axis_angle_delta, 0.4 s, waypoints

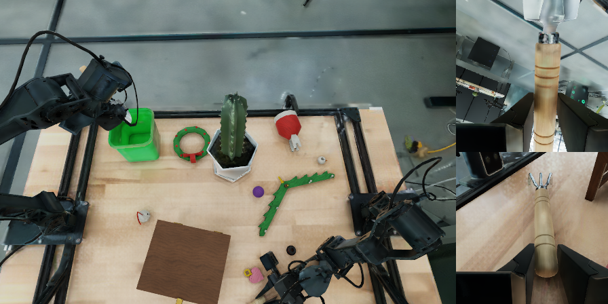R -220 -108 14, -43 80 -42, 88 47 -2, 18. L 289 303 283, 78 22 -59, -45 85 -28, 17. Camera -149 -7 843, 40 -2 -91, -3 -100 1

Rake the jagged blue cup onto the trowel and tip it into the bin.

right position: 0.2 -0.3 0.3; rotation: -0.19 -0.76 0.62 0.3; gripper: 3.6
left position: -5.3 -4.7 -3.1; rotation: -0.74 0.67 -0.07 16.7; gripper: 0.2
